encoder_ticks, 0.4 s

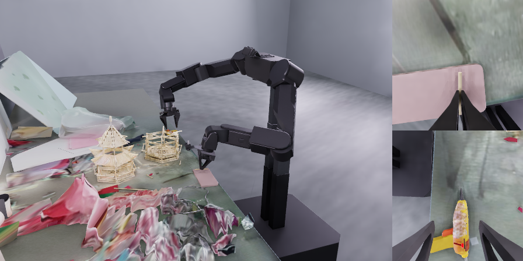R joints -59 54 73 -74 -38 69 27, 414 -307 62, -2 39 -92, 100 3 -1, 59. L joints 31 -38 -51 102 47 33 -78, 424 208 35, 25 -9 -96, -24 -97 2, 3. Camera 997 1682 791, -33 -88 -34, -94 35 0
1377,2668,2883,1209,1618,2835,2359,59,2400,1610,1472,3208,2585,2420,1164,3

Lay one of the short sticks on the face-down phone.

1377,2668,2883,1209,1618,2835,2359,59,2406,1593,1442,3206,2595,2423,1187,0
